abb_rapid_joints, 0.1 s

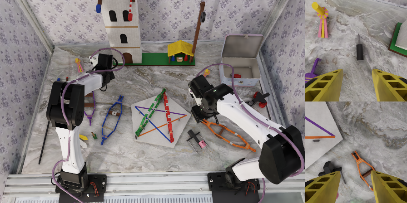R joints 29 81 60 -59 12 4, 253 -205 113, 25 -10 -96, 38 -91 19, 50. L joints -13 121 78 -9 -24 -27, 519 268 42, 63 28 -72, 40 -91 0, 46. Camera -152 2 953, 49 1 -87, -1 -100 -2
T_ROB_R: MoveAbsJ [28.6,80.7,60.1,-59.2,11.6,4.1], vmax, fine, tool0;
T_ROB_R: g_MoveTo 49.6;
T_ROB_L: MoveAbsJ [-13.1,120.8,77.8,-9.0,-23.5,-26.8], vmax, fine, tool0;
T_ROB_L: g_MoveTo 45.7;

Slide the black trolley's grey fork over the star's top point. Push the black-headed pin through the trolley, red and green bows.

T_ROB_R: MoveAbsJ [23.3,83.6,60.4,-52.4,16.3,12.8], vmax, fine, tool0;
T_ROB_R: g_MoveTo 50.1;
T_ROB_L: MoveAbsJ [-13.3,120.9,77.8,-8.2,-24.0,-26.9], vmax, fine, tool0;
T_ROB_L: g_MoveTo 46.6;
